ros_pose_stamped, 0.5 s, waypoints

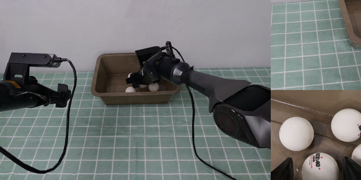R 551 8 42, 55 19 -81, 32 -95 0, 50. L 355 258 191, 70 -8 -71, -11 -99 1, 99. Camera 10 22 557, 69 2 -72, 0 -100 -3
right_pose: {position: {x: 0.5512, y: 0.0078, z: 0.0424}, orientation: {x: -0.939, y: -0.154, z: -0.303, w: 0.050}}
right_gripper: {position: 0.0501}
left_pose: {position: {x: 0.3550, y: 0.2580, z: 0.1911}, orientation: {x: 0.923, y: -0.051, z: 0.379, w: 0.025}}
left_gripper: {position: 0.0994}

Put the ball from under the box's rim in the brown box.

right_pose: {position: {x: 0.5523, y: 0.0096, z: 0.0445}, orientation: {x: -0.938, y: -0.157, z: -0.305, w: 0.053}}
right_gripper: {position: 0.0509}
left_pose: {position: {x: 0.3552, y: 0.2580, z: 0.1909}, orientation: {x: 0.923, y: -0.051, z: 0.380, w: 0.024}}
left_gripper: {position: 0.1004}
